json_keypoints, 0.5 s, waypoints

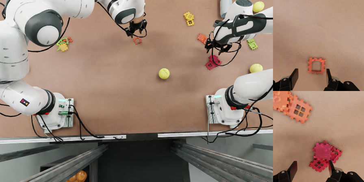R 288 -471 73, -21 -2 -98, -27 -96 8, 68. L 434 11 68, 0 0 -100, 43 -90 0, 61. Camera -168 23 1052, 22 -1 -97, -3 -100 0
{"right": {"points": [313.7, -467.8, 190.5, 300.5, -428.3, 69.6, 276.2, -513.1, 77.0]}, "left": {"points": [433.3, 11.2, 188.4, 451.1, -25.2, 68.4, 416.0, 47.7, 68.3]}}

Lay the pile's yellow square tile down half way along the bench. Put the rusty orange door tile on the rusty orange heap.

{"right": {"points": [362.8, -248.5, 197.5, 345.9, -208.1, 77.3, 351.3, -296.7, 79.6]}, "left": {"points": [394.3, 240.9, 203.0, 426.0, 212.2, 83.8, 388.7, 283.7, 83.9]}}
